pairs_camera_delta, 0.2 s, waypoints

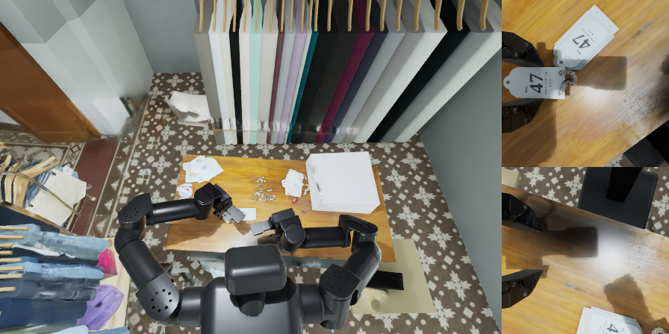R 122 315 1221, 0 46 89, -28 -85 44, 55. L -131 232 1277, -1 46 89, -68 65 -34, 47. Camera 1285, 1 -46 -89

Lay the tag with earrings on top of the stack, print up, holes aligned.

R: position x=+0 y=+0 z=+0 rotation rx=+0.1 ry=+0.0 rz=+0.0 grip=+1 | L: position x=+14 y=+3 z=+1 rotation rx=-0.4 ry=-2.6 rz=-4.7 grip=-5
